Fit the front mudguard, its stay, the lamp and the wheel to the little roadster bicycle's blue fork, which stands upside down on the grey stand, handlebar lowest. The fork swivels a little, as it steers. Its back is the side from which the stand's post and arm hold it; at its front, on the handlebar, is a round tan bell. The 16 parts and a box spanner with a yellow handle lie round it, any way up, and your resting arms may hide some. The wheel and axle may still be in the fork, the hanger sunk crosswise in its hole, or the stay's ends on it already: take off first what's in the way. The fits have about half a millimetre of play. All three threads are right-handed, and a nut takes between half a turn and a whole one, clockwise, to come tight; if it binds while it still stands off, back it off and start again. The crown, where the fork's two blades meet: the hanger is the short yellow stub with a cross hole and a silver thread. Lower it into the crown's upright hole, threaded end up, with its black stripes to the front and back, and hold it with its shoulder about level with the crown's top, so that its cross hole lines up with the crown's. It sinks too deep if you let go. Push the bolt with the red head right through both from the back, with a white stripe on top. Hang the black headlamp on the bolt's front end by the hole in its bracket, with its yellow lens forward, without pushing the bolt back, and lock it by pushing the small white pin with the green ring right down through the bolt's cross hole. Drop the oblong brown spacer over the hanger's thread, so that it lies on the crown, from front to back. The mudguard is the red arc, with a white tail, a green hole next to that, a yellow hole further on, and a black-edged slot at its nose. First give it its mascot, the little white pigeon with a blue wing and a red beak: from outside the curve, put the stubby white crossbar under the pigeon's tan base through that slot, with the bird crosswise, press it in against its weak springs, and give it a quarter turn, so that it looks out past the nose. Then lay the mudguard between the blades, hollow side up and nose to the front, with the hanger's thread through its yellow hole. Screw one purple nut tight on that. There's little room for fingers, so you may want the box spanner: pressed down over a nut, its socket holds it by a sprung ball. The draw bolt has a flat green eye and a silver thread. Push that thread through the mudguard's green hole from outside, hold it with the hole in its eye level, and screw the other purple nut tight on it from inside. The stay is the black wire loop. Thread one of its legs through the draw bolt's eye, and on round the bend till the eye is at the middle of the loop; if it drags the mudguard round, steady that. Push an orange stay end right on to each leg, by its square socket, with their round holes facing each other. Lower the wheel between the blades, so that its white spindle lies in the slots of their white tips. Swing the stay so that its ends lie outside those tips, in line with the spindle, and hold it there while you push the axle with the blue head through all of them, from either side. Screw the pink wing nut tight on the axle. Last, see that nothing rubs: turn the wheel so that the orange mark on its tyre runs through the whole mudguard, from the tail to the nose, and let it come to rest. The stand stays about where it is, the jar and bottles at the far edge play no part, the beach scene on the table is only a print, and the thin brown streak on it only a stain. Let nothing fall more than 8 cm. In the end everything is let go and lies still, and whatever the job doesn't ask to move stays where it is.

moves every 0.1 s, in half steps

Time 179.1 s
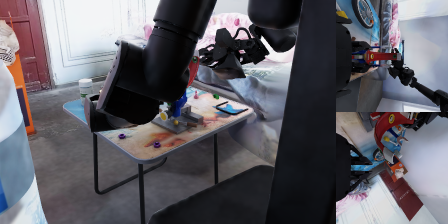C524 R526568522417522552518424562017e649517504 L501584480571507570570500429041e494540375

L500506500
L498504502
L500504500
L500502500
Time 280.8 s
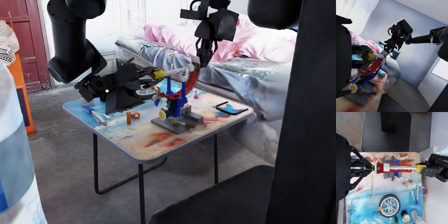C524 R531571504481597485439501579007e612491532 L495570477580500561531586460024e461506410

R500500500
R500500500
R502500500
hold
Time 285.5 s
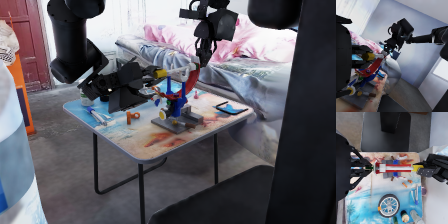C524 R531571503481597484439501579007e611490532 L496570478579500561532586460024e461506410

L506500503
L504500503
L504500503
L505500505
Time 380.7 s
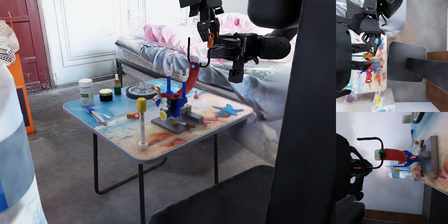C524 R536558494424498435565500424005e635504522 L536547494517597480425499434032e472478441

hold
hold
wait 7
L497486504
L497474508
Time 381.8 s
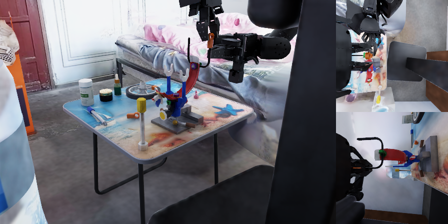C524 R536558494424498435565500424005e635504522 L535546494516597480424499435034e472478441

L488472513502496498500
L482482514502492498500
L476486515502490498500
L478486515502490498500
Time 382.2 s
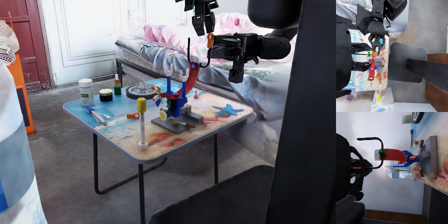C524 R536558494424498435565500424005e635504522 L531542496518597481428500431034e470476439

L482488514502490498500
L482496512502490498491
L478502511502490498491
L474506511502488498493
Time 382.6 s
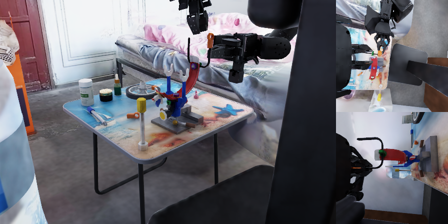C524 R536558494424498435565500424005e635504522 L527542498520597484433502426027e468476437

L474508511502488498500
L475510509500488498500
L475510509500488498500
L477510509502488498500
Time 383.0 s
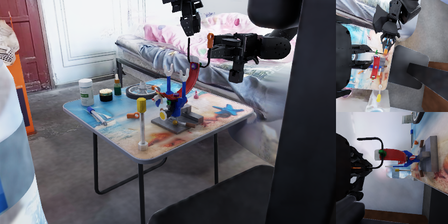C524 R536558494424498435565500424005e635504522 L522543500522597486438503421026e467477435

L477512507502490498500
L477516505500492498500
L477518505500490500500
L477518505502490500500
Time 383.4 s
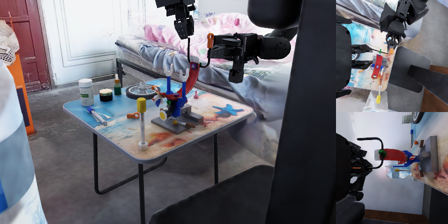C524 R536558494424498435565500424005e635504522 L517546502523597489445504417026e465478433

L477518505502490500500
L477518503500490500500
L477518505500490500500
L483512504500494500500
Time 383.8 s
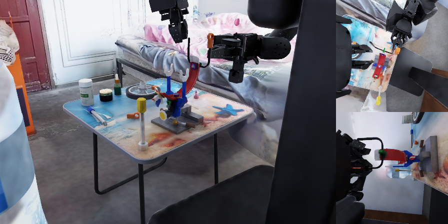C524 R536558494424498435565500424005e635504522 L512549502524597491450505414026e463479431

L486514502500494500500
L484520502500494500500
L480524501500492500500
L480524501500492500500
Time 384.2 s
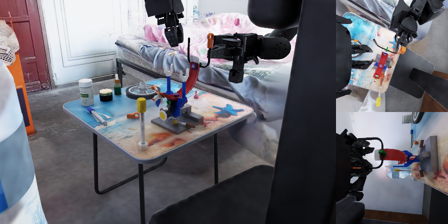C524 R536558494424498435565500424005e635504522 L509553503524597493454505411026e463481430

L480524501500492500500
L480524501500494500500
L480524501500494502500e498500498
L486516502500494500500e498496498
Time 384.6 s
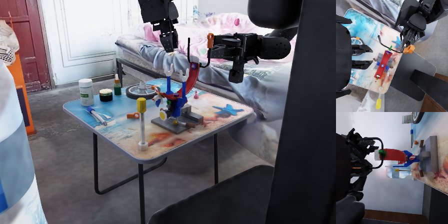C524 R536558494424498435565500424005e635504522 L505557503524597494458504409026e462482429

L486516500500494500500
L482518502502494502500
L480522499500494502500
L480524499500494502500
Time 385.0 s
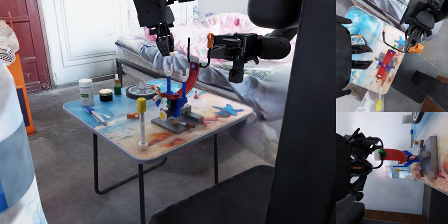C524 R536558494424498435565500424005e635504522 L501561503523597495461504408026e462483428

L480524499500492502500
L480524499500492500500
L482524500500494500500
L486518498
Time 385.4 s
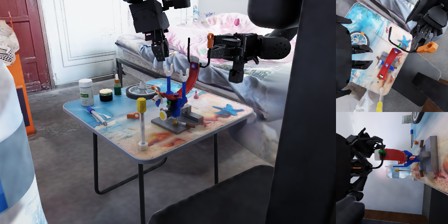C524 R536558494424498435565500424005e635504522 L497565503523597496465504406026e462484427

L488518498500496502500
L484522500500494502500
L482526498500494502500
L482526498500494502500
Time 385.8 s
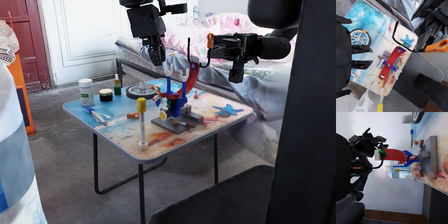C524 R536558494424498435565500424005e635504522 L494568503521598497468504405026e462486427

L484526498500494500500
L482526498500494500500
L482526496500494502500
L488520498
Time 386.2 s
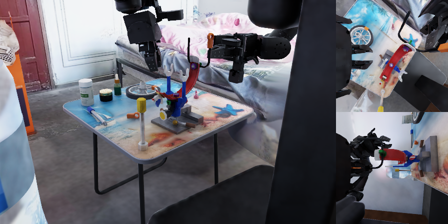C524 R536558494424498435565500424005e635504522 L490574503520598497472503404026e462488426

L490520499498496502500
L488524498
L486528496500496500500
L484528496500494502500
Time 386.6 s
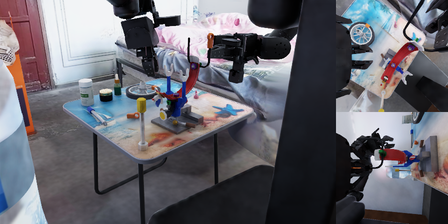C524 R536558494424498435565500424005e635504522 L488578502520598497474503403026e462489426

L484526496e503502504
L486526498500496502500
L484526498
L490518499500496500500
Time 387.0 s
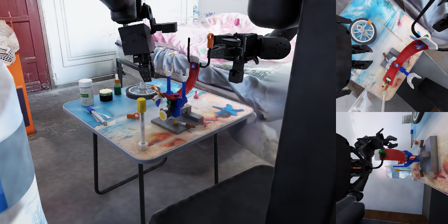C524 R536558494424498435565500424005e635504522 L485583502519598498477502403026e463491426

L492522497500496502500
L490524497
L487528494498496502500
L486528496
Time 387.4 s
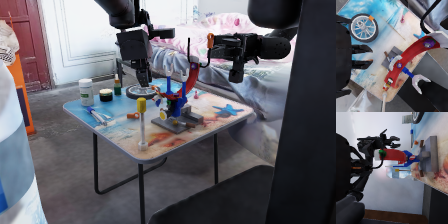C524 R536558494424498435565500424005e635504522 L482588501517598497480501402026e464493426

L486526498500496502500
L486528496500494502500
L487528494
L490520497
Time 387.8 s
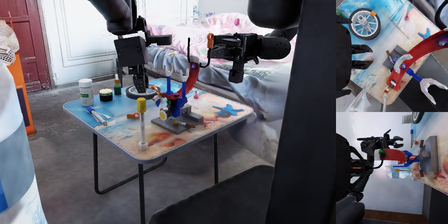C524 R536558494424498435565500424005e635504522 L479593500517599498482501402026e465495427

L490520497500498502500
L490522499500496502500
L489528494498496502500
L487526494500496502500
